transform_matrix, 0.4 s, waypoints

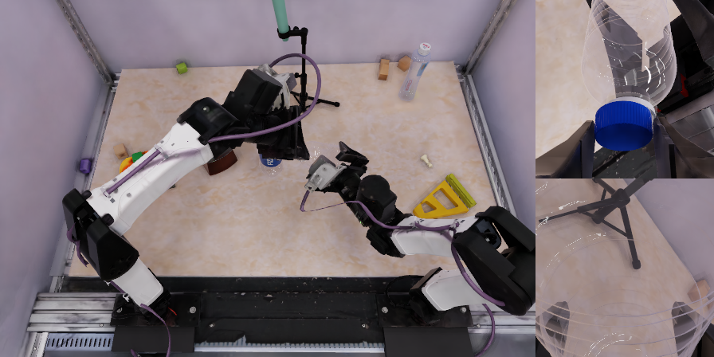R 329 -112 165, 88 47 -7, 38 -60 71, 59. L 270 -25 272, 37 -60 -71, -33 -80 50, 32. Camera -168 4 952, 48 4 -87, 1 -100 -4
right matrix: -0.291 0.375 0.880 0.329 0.651 -0.597 0.469 -0.112 0.701 0.710 -0.071 0.165; gripper: 0.059
left matrix: 0.869 -0.330 0.368 0.270 -0.050 -0.800 -0.598 -0.025 0.492 0.501 -0.712 0.272; gripper: 0.032

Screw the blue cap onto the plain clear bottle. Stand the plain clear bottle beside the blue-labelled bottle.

right matrix: -0.307 0.380 0.873 0.329 0.634 -0.603 0.485 -0.110 0.710 0.702 -0.056 0.167; gripper: 0.018
left matrix: 0.571 -0.735 0.365 0.270 -0.465 -0.656 -0.594 -0.029 0.676 0.170 -0.717 0.270; gripper: 0.000
